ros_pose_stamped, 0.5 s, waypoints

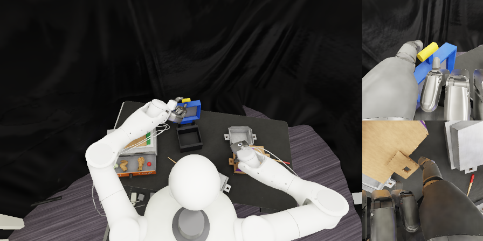R 393 -273 153, -1 -18 -98, -100 4 0, 55, tips -47 -66 205, -45 -133 203, -23 -72 106, -6 -78 95, 15 -80 89. L 634 32 324, 79 -61 -3, -37 -44 -82, 35, tips -46 77 199, -44 122 200, -18 76 104, 0 81 93, 21 83 87. Camera 10 32 1243, 48 1 -88, 2 -100 0
right_pose: {position: {x: 0.3928, y: -0.2734, z: 0.1533}, orientation: {x: 0.691, y: -0.717, z: 0.063, w: 0.067}}
right_gripper: {position: 0.0552}
right_thumb: {thumb_x: -0.0472, thumb_y: -0.0658, thumb_z: 0.2053}
right_index: {index_x: -0.0453, index_y: -0.1333, index_z: 0.2029}
right_middle: {middle_x: -0.0233, middle_y: -0.0719, middle_z: 0.1060}
right_ring: {ring_x: -0.0055, ring_y: -0.0776, ring_z: 0.0947}
right_little: {little_x: 0.0152, little_y: -0.0798, little_z: 0.0886}
left_pose: {position: {x: 0.6340, y: 0.0321, z: 0.3243}, orientation: {x: -0.496, y: 0.519, z: -0.688, w: 0.105}}
left_gripper: {position: 0.0347}
left_thumb: {thumb_x: -0.0456, thumb_y: 0.0769, thumb_z: 0.1990}
left_index: {index_x: -0.0440, index_y: 0.1225, index_z: 0.1998}
left_middle: {middle_x: -0.0182, middle_y: 0.0760, middle_z: 0.1039}
left_ring: {ring_x: -0.0002, ring_y: 0.0813, ring_z: 0.0929}
left_little: {little_x: 0.0206, little_y: 0.0829, little_z: 0.0868}

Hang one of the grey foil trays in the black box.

right_pose: {position: {x: 0.3930, y: -0.2700, z: 0.1704}, orientation: {x: 0.693, y: -0.715, z: 0.066, w: 0.063}}
right_gripper: {position: 0.0575}
right_thumb: {thumb_x: -0.0471, thumb_y: -0.0662, thumb_z: 0.2052}
right_index: {index_x: -0.0452, index_y: -0.1329, index_z: 0.2029}
left_pose: {position: {x: 0.5704, y: 0.0586, z: 0.3067}, orientation: {x: -0.343, y: 0.590, z: -0.718, w: 0.133}}
left_gripper: {position: 0.0569}
left_thumb: {thumb_x: -0.0495, thumb_y: 0.0679, thumb_z: 0.2004}
left_index: {index_x: -0.0482, index_y: 0.1339, index_z: 0.2014}
